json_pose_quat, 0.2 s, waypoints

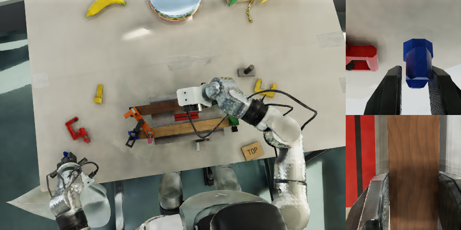R 327 23 83, 0 42 -91, 100 4 2, 30. L 195 445 50, 52 37 -77, -56 83 2, 16. Camera 176 101 833, 16 -2 -99, -10 -99 0
{"right": {"position": [0.327, 0.023, 0.083], "rotation": [0.150, -0.674, -0.706, -0.156], "gripper": 0.030}, "left": {"position": [0.195, 0.445, 0.050], "rotation": [0.319, -0.274, 0.901, 0.107], "gripper": 0.016}}

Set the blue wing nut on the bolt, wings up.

{"right": {"gripper": 0.000}, "left": {"position": [0.207, 0.410, 0.072], "rotation": [0.334, -0.234, 0.909, 0.085], "gripper": 0.000}}
